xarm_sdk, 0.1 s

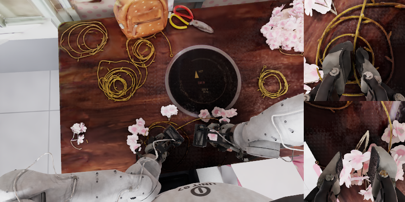R 217 -150 89, 9 30 -95, 95 -30 0, 40. L 236 22 25, 49 -40 -77, -79 -57 -20, 4. Camera 227 73 930, 18 -3 -98, -16 -99 0
right.set_servo_cartesian([216.6, -149.8, 89.0, -179.8, -18.2, 72.5])
right.set_gripper_position(280)
left.set_servo_cartesian([236.5, 22.5, 25.4, -165.2, -37.0, -63.2])
left.set_gripper_position(26)

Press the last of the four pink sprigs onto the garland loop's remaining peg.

right.set_servo_cartesian([183.8, -149.4, 86.4, -179.9, -17.7, 86.9])
right.set_gripper_position(0)
left.set_servo_cartesian([236.2, 22.3, 25.4, -165.2, -37.0, -63.2])
left.set_gripper_position(0)
